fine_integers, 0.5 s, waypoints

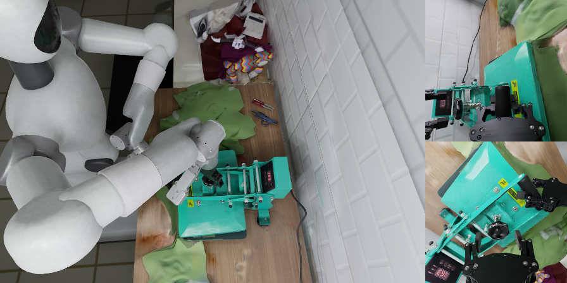R 413 -206 245, 0 0 -100, -75 67 0, 65. L 318 -205 151, 64 -62 -46, -58 1 -81, 29. Camera 401 -495 1054, 4 45 -89, 100 -9 0
41347,-20630,24526,-12826,28648,-54,6491,31835,-20545,15142,-14360,20759,-15048,2851

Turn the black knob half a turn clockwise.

41739,-19972,23450,-12823,28661,-47,6592,31832,-20548,15143,-14360,20760,-15048,2732
